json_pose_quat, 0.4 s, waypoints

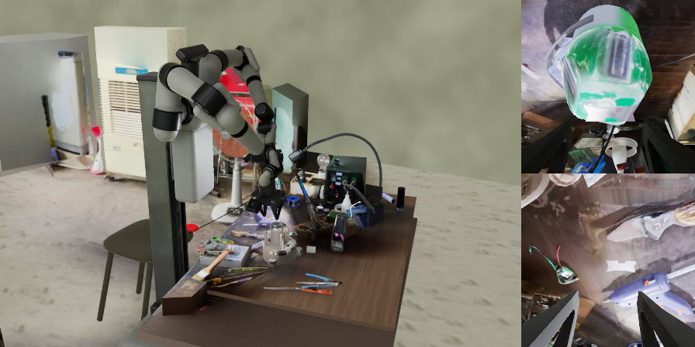R 313 -73 84, 5 18 -98, -98 22 -1, 48. L 237 201 127, 26 -1 -96, 3 100 0, 59. Camera 830 -1591 823, -32 88 -34, 94 34 0
{"right": {"position": [0.313, -0.073, 0.084], "rotation": [0.076, -0.622, 0.778, 0.055], "gripper": 0.048}, "left": {"position": [0.237, 0.201, 0.127], "rotation": [0.133, 0.015, 0.991, -0.001], "gripper": 0.059}}

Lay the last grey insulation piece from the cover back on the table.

{"right": {"gripper": 0.049}, "left": {"position": [0.236, 0.202, 0.124], "rotation": [0.129, 0.017, 0.991, -0.003], "gripper": 0.060}}
